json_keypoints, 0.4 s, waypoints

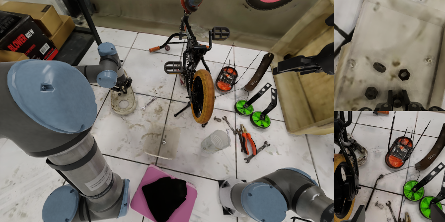R 373 -386 423, 48 2 -87, 1 -100 -2, 88. L 576 251 20, 0 0 -100, 50 -86 0, 15. Camera 67 7 743, 45 -3 -89, -1 -100 3
{"right": {"points": [314.5, -388.7, 527.5, 371.9, -332.6, 423.4, 373.4, -440.1, 421.8]}, "left": {"points": [577.0, 251.5, 140.0, 585.3, 236.1, 20.0, 567.5, 266.8, 20.1]}}

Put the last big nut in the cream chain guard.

{"right": {"points": [314.5, -388.7, 527.5, 371.9, -332.5, 423.4, 373.4, -440.1, 421.8]}, "left": {"points": [575.6, 250.8, 139.2, 587.8, 230.0, 19.2, 563.7, 271.4, 19.2]}}
